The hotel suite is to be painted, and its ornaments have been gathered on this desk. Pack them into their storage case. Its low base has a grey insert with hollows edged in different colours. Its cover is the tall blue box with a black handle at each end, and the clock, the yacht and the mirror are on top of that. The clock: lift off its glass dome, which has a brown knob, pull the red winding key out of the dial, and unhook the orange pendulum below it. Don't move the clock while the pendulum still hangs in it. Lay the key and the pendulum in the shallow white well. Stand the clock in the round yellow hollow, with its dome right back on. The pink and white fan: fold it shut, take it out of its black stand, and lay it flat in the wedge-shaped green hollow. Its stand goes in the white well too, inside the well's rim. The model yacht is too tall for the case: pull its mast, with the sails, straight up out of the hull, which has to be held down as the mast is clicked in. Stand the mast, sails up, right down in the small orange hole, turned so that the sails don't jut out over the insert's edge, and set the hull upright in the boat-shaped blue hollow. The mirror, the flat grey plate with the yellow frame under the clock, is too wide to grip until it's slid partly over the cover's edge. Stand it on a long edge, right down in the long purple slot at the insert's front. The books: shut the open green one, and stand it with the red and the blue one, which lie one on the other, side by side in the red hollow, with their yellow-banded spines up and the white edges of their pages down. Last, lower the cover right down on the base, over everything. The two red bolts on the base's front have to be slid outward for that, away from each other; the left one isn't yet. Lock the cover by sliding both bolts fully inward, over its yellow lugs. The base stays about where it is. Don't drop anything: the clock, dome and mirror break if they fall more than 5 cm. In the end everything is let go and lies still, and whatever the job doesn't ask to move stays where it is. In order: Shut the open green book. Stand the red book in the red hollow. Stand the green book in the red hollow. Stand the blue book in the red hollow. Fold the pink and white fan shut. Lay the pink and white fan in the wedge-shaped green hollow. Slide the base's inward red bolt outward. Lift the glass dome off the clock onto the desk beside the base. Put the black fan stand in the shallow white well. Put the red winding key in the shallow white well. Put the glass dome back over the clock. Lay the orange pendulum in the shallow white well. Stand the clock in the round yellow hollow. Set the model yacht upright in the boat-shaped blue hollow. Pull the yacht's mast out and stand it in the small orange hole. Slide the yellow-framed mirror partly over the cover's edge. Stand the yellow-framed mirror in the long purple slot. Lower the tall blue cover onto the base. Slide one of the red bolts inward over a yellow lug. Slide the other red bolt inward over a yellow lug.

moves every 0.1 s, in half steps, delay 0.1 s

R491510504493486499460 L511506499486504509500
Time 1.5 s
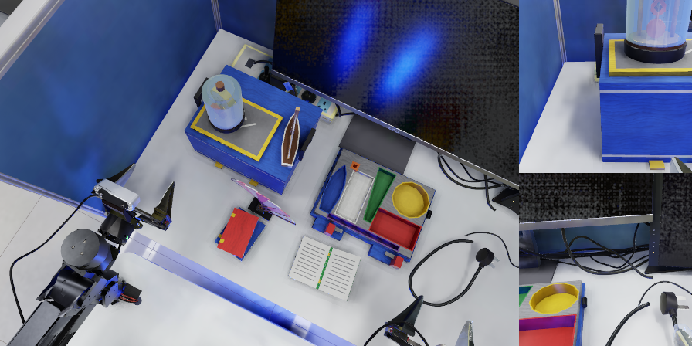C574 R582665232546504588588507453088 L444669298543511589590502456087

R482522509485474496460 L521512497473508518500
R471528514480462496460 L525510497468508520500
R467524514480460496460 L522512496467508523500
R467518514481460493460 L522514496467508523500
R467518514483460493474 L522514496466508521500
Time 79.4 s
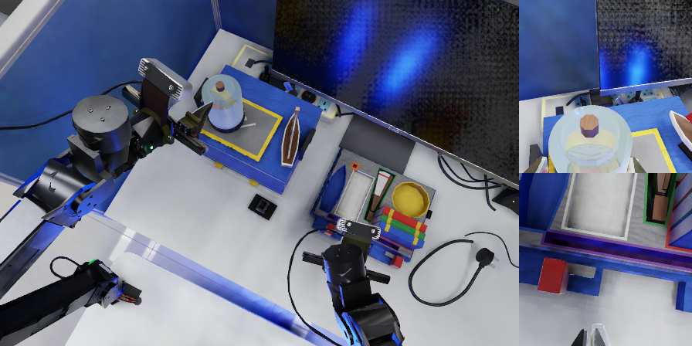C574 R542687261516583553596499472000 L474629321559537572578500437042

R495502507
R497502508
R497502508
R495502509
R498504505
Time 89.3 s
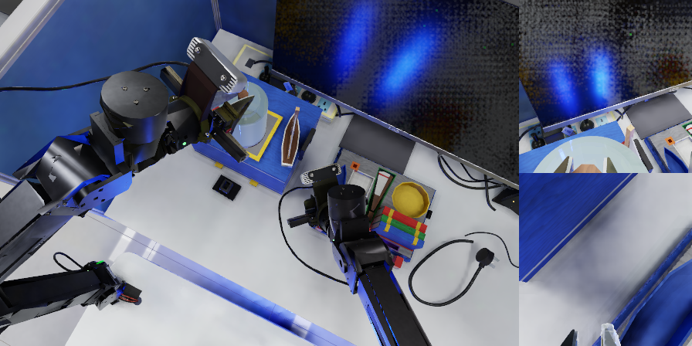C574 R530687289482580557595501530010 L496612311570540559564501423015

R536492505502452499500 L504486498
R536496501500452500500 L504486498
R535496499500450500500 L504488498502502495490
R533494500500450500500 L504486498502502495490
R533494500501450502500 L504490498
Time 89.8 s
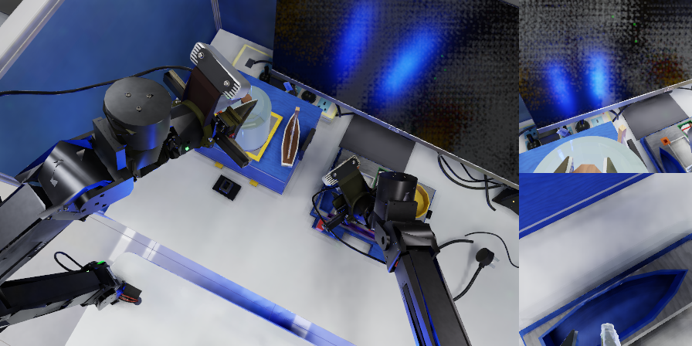C574 R541686291465580548580500559010 L496611310570539560565501424015

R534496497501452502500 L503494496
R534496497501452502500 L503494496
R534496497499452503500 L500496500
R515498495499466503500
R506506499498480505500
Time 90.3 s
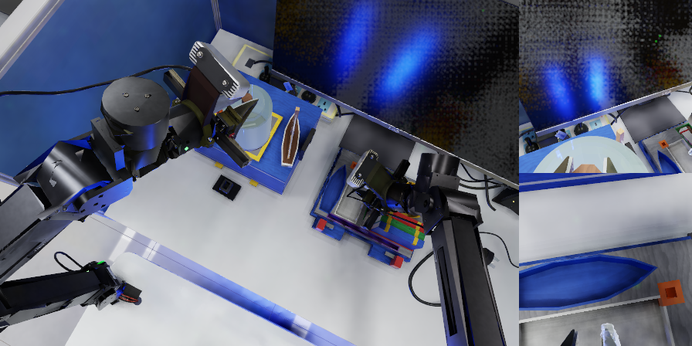C574 R552685292452581534557499582010 L496610310571538559564501423015

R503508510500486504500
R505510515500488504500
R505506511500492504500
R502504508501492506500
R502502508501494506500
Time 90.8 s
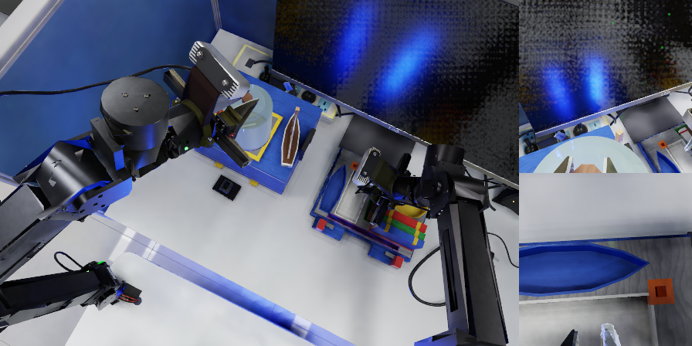C574 R555688295450581529549499587010 L496610310571538559564500423015

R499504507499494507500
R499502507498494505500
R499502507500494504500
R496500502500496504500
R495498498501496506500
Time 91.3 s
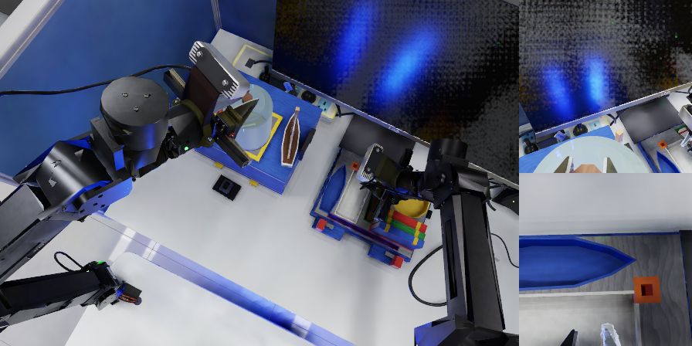C574 R557689298449581528547499588010 L496610310571538559564500423015

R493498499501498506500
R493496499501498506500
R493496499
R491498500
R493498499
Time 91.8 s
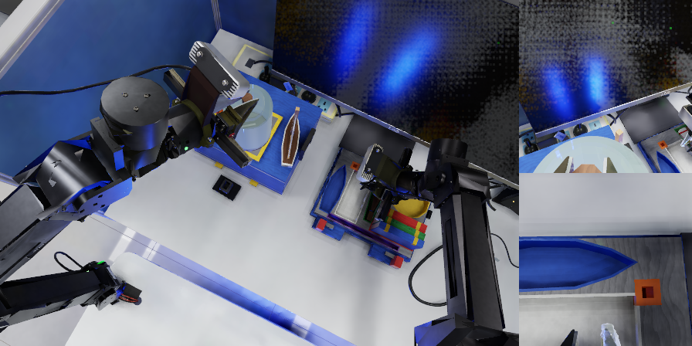C574 R557689298447580528546499589010 L497610310571538559564500423015

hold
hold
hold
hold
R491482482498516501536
